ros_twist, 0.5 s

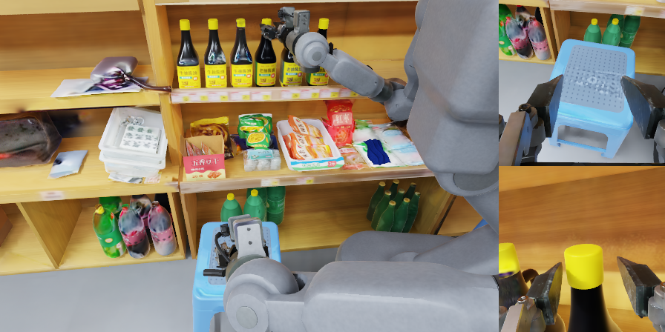R 456 -506 562, 47 -88 0, -88 -47 1, 52. L 474 249 306, 23 -77 -59, -96 -29 0, 51. Camera 397 704 870, 8 -79 -61, -99 -10 -1

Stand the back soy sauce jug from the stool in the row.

right_twist: {linear: {x: -0.058, y: 0.134, z: -0.013}, angular: {x: 0.00, y: 0.00, z: 0.00}}
right_gripper: {position: 0.052}
left_twist: {linear: {x: 0.000, y: 0.000, z: 0.000}, angular: {x: 0.00, y: 0.00, z: 0.00}}
left_gripper: {position: 0.052}
